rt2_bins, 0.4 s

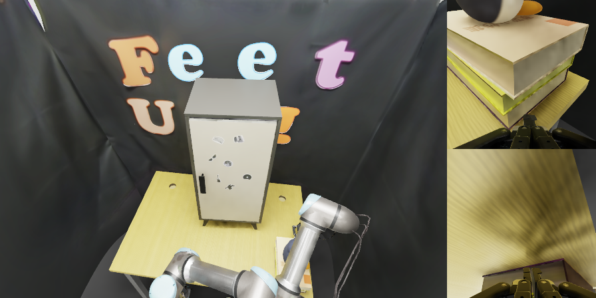R 475 -338 33, -67 42 -61, -53 -85 0, 6. L 165 -223 34, 59 -57 -58, -70 -72 0, 0. Camera -285 6 1500, 72 11 -68, 15 -99 -1

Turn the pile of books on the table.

0 122 123 125 128 128 125 254 133 125 125 128 128 128 255
